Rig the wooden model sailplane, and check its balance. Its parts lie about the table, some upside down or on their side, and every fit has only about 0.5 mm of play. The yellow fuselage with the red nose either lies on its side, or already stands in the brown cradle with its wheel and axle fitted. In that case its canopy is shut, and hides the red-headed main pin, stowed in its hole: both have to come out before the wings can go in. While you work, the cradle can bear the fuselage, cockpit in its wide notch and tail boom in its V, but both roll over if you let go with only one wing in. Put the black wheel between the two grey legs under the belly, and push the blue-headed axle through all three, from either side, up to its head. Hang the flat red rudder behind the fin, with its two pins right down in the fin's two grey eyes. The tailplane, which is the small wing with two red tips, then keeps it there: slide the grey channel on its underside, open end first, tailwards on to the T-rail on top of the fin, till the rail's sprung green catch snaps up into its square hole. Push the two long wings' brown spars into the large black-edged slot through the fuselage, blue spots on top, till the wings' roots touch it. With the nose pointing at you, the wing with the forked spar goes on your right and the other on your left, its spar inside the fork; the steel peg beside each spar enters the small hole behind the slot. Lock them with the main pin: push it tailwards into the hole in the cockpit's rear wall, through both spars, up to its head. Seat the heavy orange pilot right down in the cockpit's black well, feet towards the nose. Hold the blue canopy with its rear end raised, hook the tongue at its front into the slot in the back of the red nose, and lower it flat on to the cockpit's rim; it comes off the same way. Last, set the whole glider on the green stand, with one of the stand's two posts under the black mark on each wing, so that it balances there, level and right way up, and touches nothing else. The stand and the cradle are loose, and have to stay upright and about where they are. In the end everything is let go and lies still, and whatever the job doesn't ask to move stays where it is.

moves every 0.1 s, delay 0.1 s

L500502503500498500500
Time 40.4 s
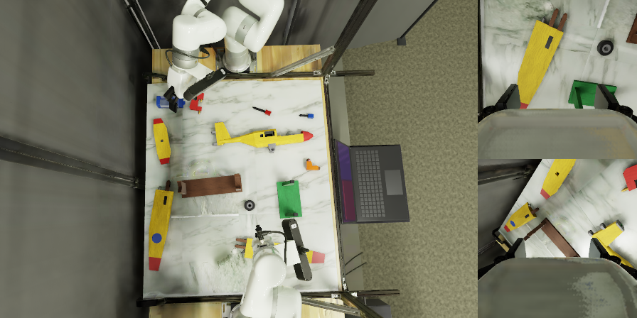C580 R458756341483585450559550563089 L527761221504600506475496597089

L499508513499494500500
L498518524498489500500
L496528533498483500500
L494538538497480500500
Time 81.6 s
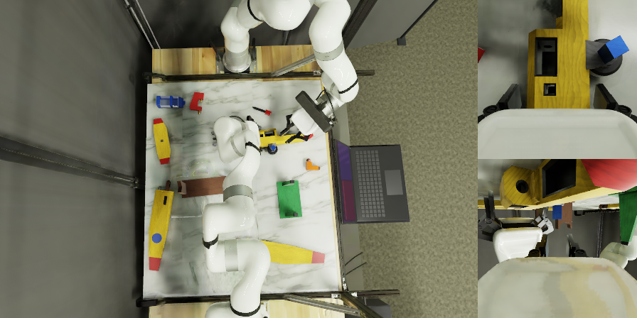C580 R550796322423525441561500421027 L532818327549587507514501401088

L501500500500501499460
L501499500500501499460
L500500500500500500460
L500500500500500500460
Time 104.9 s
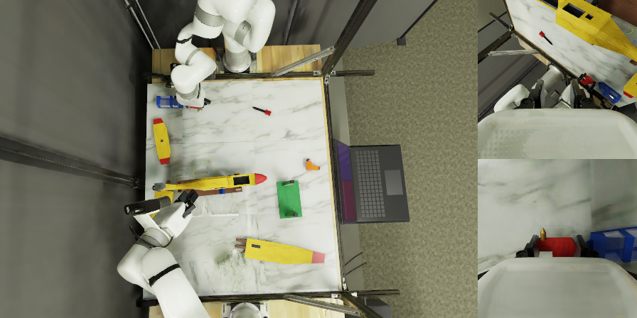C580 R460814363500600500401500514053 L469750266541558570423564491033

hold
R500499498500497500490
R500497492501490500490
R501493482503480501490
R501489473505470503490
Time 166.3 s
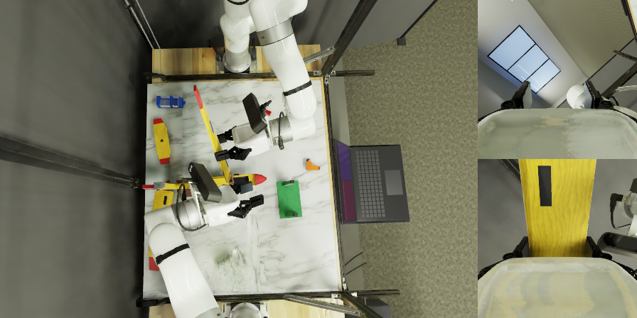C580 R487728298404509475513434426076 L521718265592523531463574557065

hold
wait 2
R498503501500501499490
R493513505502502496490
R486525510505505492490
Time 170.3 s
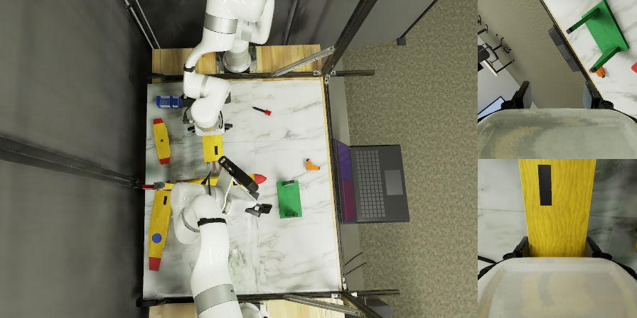C580 R481793328500600504400500491076 L528754257574567490448566555065

L495545493494518523500
L492541497497519524500
L489538502498519524500
L489533507499520523500
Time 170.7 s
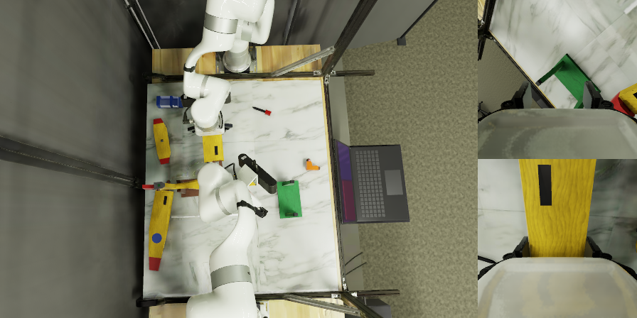C580 R481793328500600504400500491076 L523772254539587469443549566065

L488528512501521523500
L490523517503521522500
L493518522504520521500
L496514525505520520500
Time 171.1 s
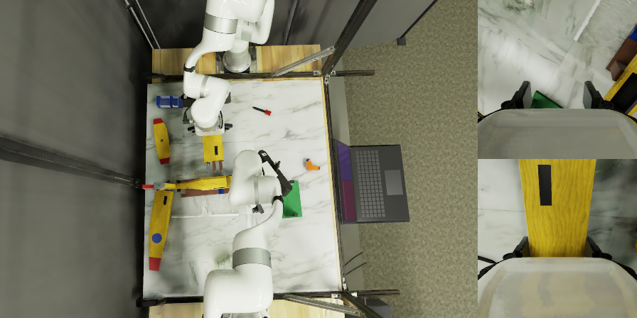C580 R481793328500600504400500491076 L517782261496594467453527584065

L501510528505520518500
L504507528505518516500
L507504528506517514500
L509502525505516512500
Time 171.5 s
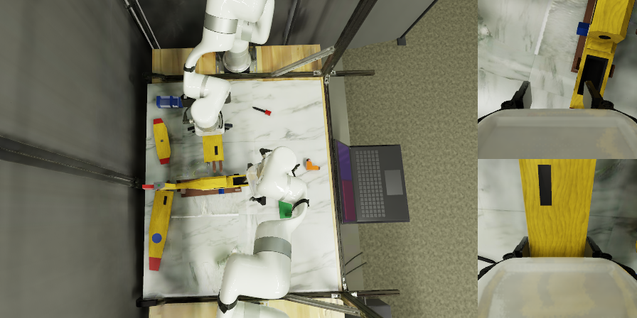C580 R481793328500600504400500491076 L517784273464592481474510596065

L511501522504513510500
L510501518504510507500
L508501513503508505500
L504501507501504503500
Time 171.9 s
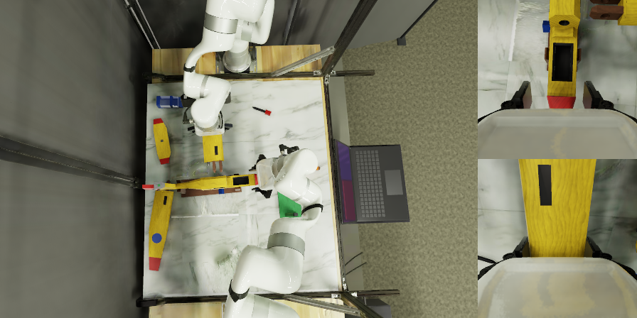C580 R481793328500600504400500491076 L521784281452587494490502599065

L502502502
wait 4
L499502500
L498503500
L496506499
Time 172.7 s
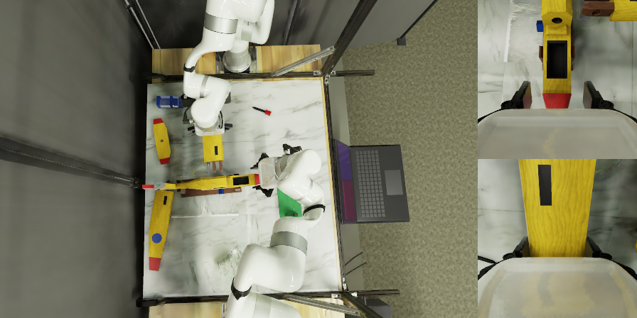C580 R481793328500600504400500491076 L521785282451587494491501600065

L495509499
L493511498
L493511498
L495508498
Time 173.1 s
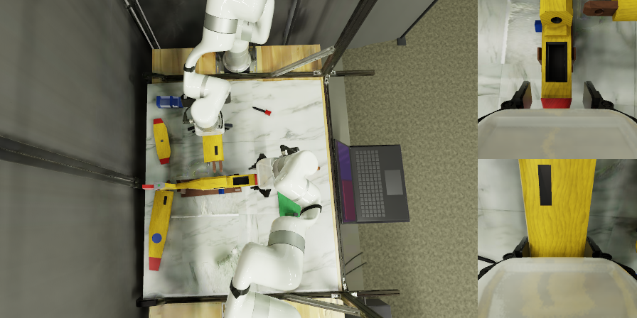C580 R481793328500600504400500491076 L519788282451587494491501600065

L496507499
L495508500
L494509499
L496506498
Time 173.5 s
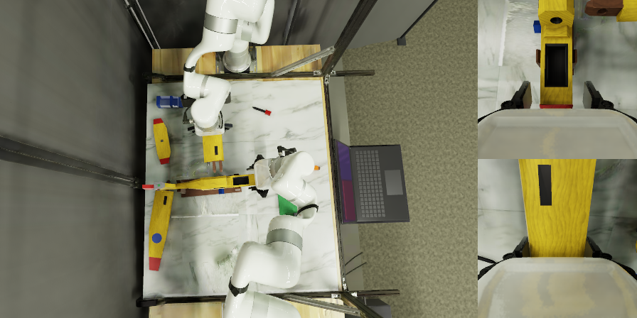C580 R481793328500600504400500491076 L517791282451587494491501600065

L497505499
L497505500
L496506499
L496506499
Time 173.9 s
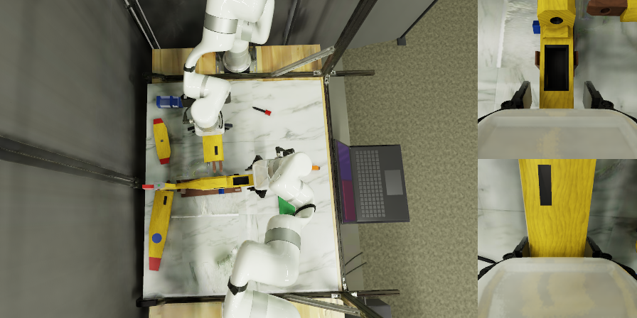C580 R481793328500600504400500491076 L516793282451587494491501600065

L497505499
L497504499
L497504499
L497504499
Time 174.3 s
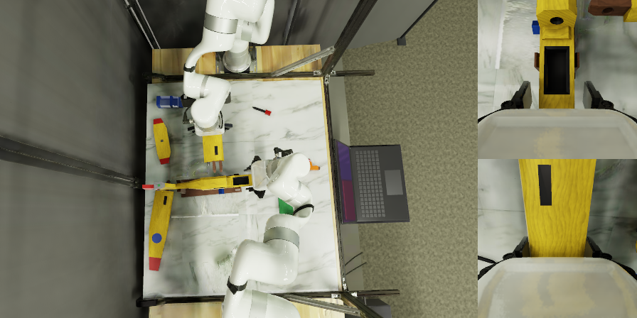C580 R481793328500600504400500491076 L515795281451587494491501600065

L498504499
L498504500
L498503500
L498503499
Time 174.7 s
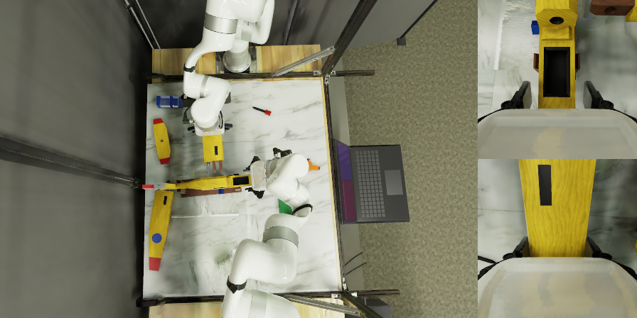C580 R481793328500600504400500491076 L514796281451587494491501600065

L498502499
L498503499
L498503500
L498503500
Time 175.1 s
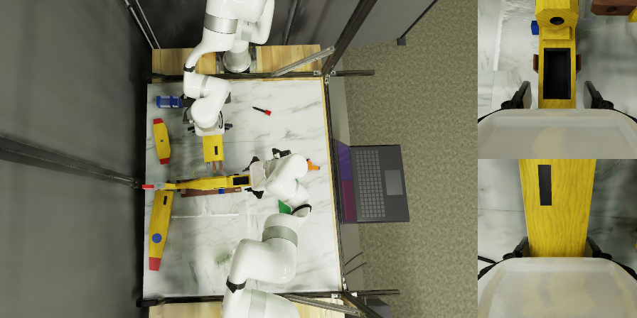C580 R481793328500600504400500491076 L514797281451587494491501600065

L498503500
L498502499
L498502499
L499502500
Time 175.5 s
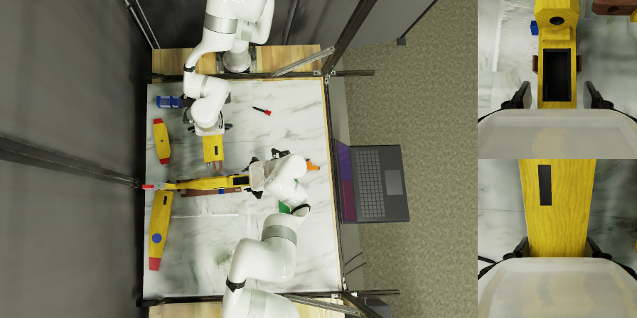C580 R481793328500600504400500491076 L513798281451587494491502600065

L499502500
L499502500
hold
L499500500500501500460
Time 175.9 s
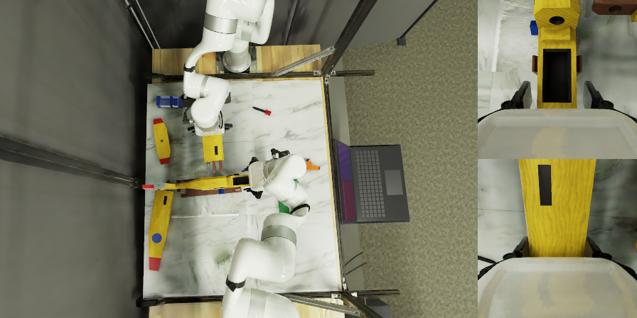C580 R481793328500600504400500491076 L513798281451587494491502600065

L499500500500501500460
L499500499500500500460
L500500500500500500460
L500500500500500500460
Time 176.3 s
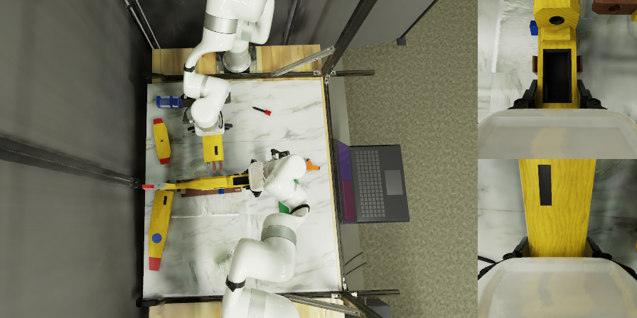C580 R481793328500600504400500491076 L513799281451587494491502600045

L500500500500500500460
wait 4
R500500496
R500500493501499500490
R501500491
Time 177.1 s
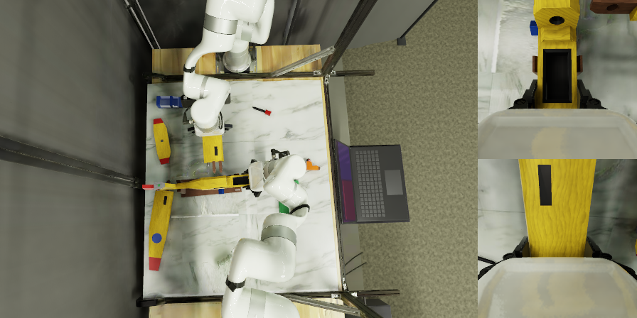C580 R481793327500600504400500491076 L513799281451587494491502600045

R501499490
R500499492
R500500494
R501500495
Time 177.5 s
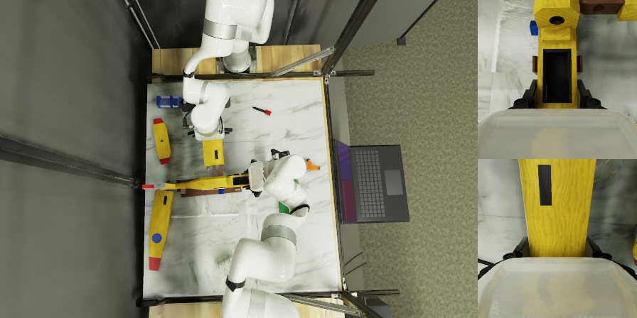C580 R481793324500600504400500490076 L513799281451587494491502600045

R501500495
R501500494
R501500493
R501500492
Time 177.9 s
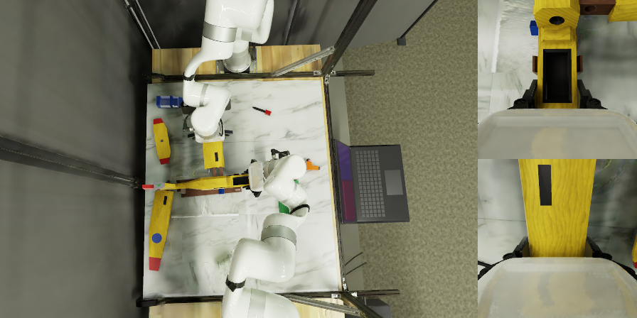C580 R481793322500600505400500490076 L513799281451587494491502600045

R501500492
R501500494
R501500494
R501500494
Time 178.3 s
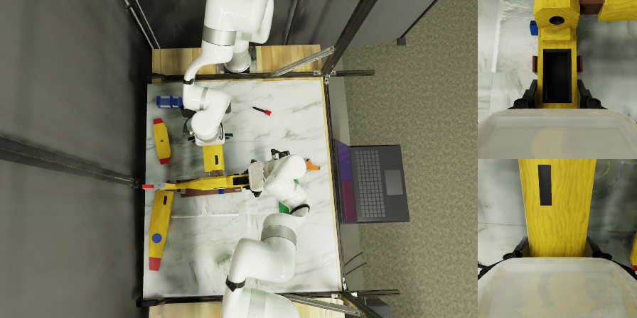C580 R481793319500600504400500490076 L513799281451587494491502600045

R501500495
R501499495
R501499495
R501499495
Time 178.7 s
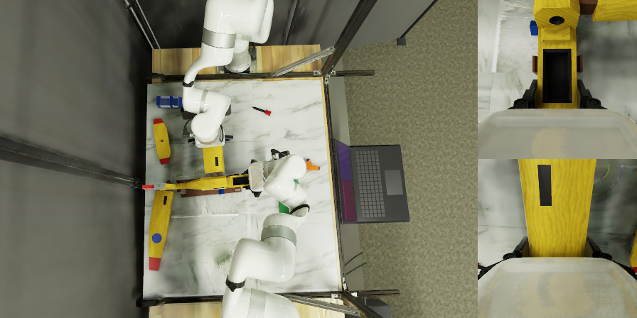C580 R482793318500600505400500490076 L513799281451587494491502600045

R500500500
hold
hold
hold
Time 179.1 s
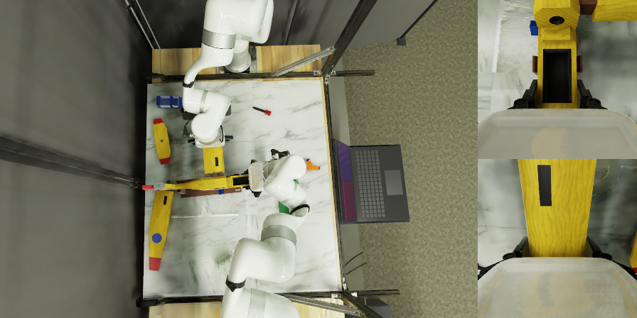C580 R482793318500600505400500490076 L513799281451587494491502600045

hold
R500500497501500500490
R500500496
R501500494
R501500495
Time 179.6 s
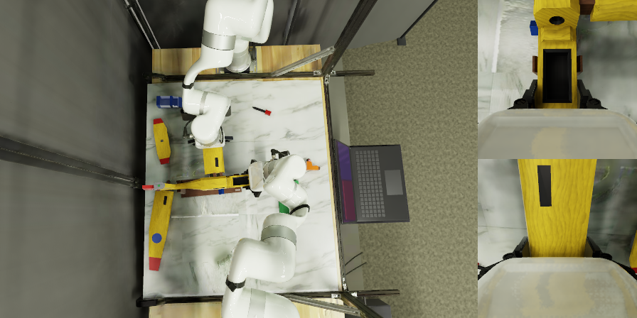C580 R482793317500600506400500490076 L513799281451587494491502600045

R500500500
R500500500
hold
hold
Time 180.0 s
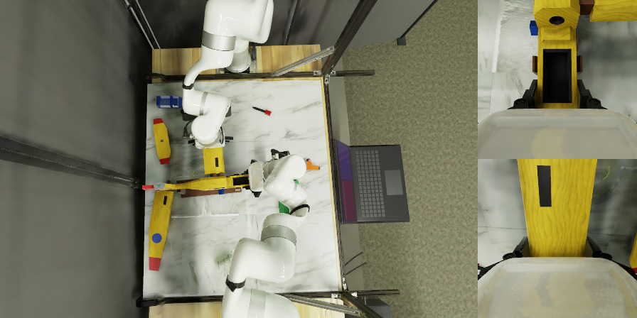C580 R482794317500600506400500490076 L513799281451587494491502600044

hold
R500500501
R500500503
R499500503
R498500502
R499500500
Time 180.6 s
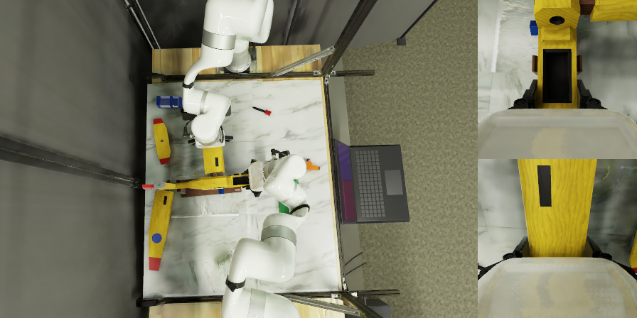C580 R481793317500600505401500490076 L513798281451587494491501600044

R500500498
R500500496
R500500495
R500500497
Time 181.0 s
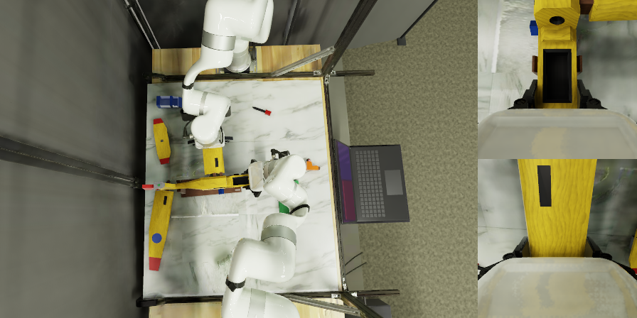C580 R481793316500600506401500490076 L513799281451587494491502600044

R500500497
R500500496
R500500497
R500500497
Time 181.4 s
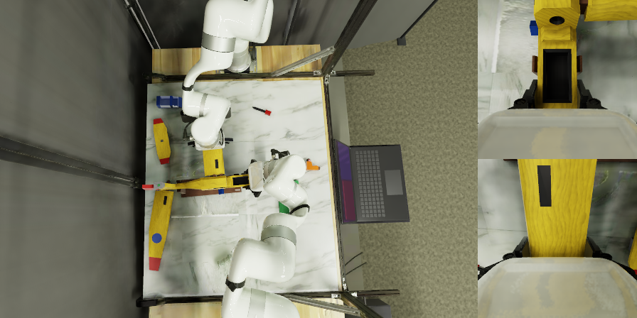C580 R481793315500600506401500490076 L513799281451587494491502600044

R500500496
R500500496
R500500495
R501500494
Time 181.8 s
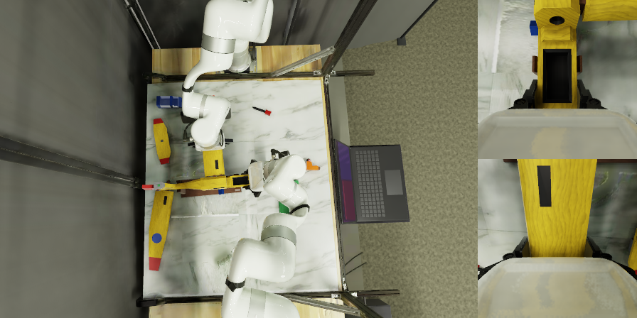C580 R481794315500600506400501490076 L513799281451587494491502600044

R501499495
R500500500
hold
hold
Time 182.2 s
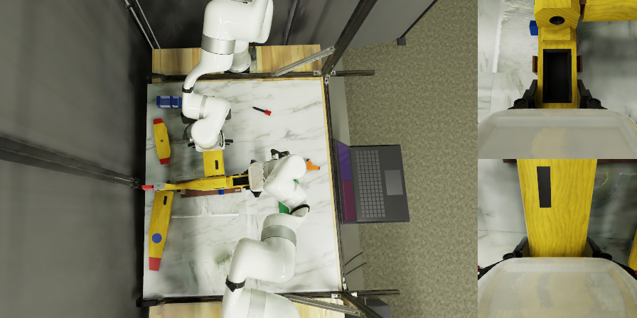C580 R482794314500600506400500490076 L513799281451587494491502600044

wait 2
R500500501
R500500503
R500500503
R499500502
